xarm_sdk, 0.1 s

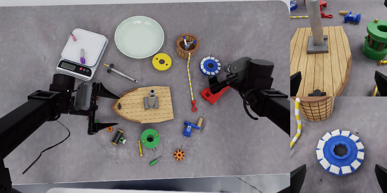R 478 -264 51, 68 30 -67, 43 -90 4, 87. L 322 112 78, -1 -91 -42, -100 1 1, 88. Camera 148 13 748, 32 0 -95, 0 -100 0
right.set_servo_cartesian([477.9, -264.4, 50.8, 176.7, -48.1, 28.2])
right.set_gripper_position(845)
left.set_servo_cartesian([322.4, 111.5, 78.3, 178.6, -64.9, -89.1])
left.set_gripper_position(850)

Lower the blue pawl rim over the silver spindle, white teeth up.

right.set_servo_cartesian([486.3, -261.0, 51.9, 179.5, -49.9, 24.9])
right.set_gripper_position(850)
left.set_servo_cartesian([322.5, 111.7, 78.3, 178.7, -64.8, -89.2])
